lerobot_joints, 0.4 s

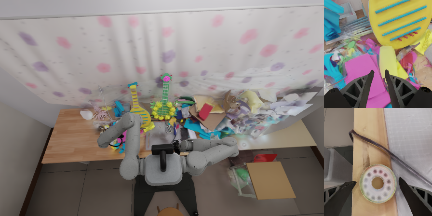R joints -18 -20 -38 -130 34 26 8, 179 -85 13, 3 50 -86, 100 -8 -1, 73. L joints 161 95 -34 -119 165 -51 -76, 360 372 160, 57 -24 -79, -38 -92 1, 23. Camera -110 0 1374, 49 -1 -87, -5 -100 -2
{"right_j1.pos": -17.8, "right_j2.pos": -19.7, "right_j3.pos": -37.8, "right_j4.pos": -130.5, "right_j5.pos": 34.0, "right_j6.pos": 26.5, "right_j7.pos": 8.5, "right_grip.pos": 89, "left_j1.pos": 161.4, "left_j2.pos": 94.9, "left_j3.pos": -34.2, "left_j4.pos": -119.3, "left_j5.pos": 164.6, "left_j6.pos": -50.6, "left_j7.pos": -76.5, "left_grip.pos": 28}

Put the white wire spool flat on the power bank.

{"right_j1.pos": -18.0, "right_j2.pos": -19.7, "right_j3.pos": -37.6, "right_j4.pos": -130.4, "right_j5.pos": 34.5, "right_j6.pos": 26.6, "right_j7.pos": 8.0, "right_grip.pos": 39, "left_j1.pos": 161.4, "left_j2.pos": 94.9, "left_j3.pos": -34.2, "left_j4.pos": -119.3, "left_j5.pos": 164.6, "left_j6.pos": -50.6, "left_j7.pos": -76.5, "left_grip.pos": 29}
